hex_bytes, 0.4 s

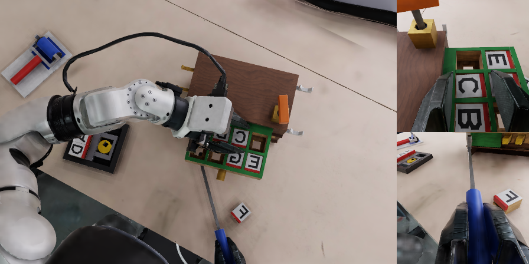R 42 784 -40, -28 24 93, 96 11 26, 16. L 65 713 131, 86 46 -23, -25 -2 -97, 35. Camera 832, 0 98 19, 100 0 0

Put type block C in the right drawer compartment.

7FC8E878D8077FE7FBFFF8D97FC72982B7F5800921
